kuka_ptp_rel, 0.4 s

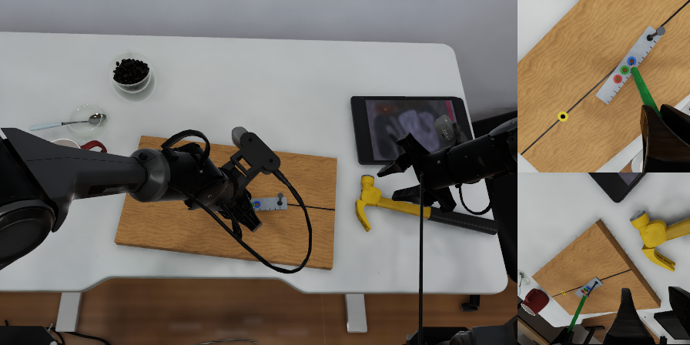R joints -12 112 -45 46 44 -7, 304 -276 134, 13 49 -86, -68 -59 -44, 44. L joints -49 118 -60 6 20 -8, 265 0 135, 19 -19 -96, -74 -67 -1, 9. Camera -10 -8 844, 42 -4 -91, -1 -100 4

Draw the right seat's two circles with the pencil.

R: GRIP(44.7)
L: PTP_REL {A1 0.09, A2 0.01, A3 0.03, A4 -0.08, A5 -0.07, A6 0.15}
L: GRIP(0.0)
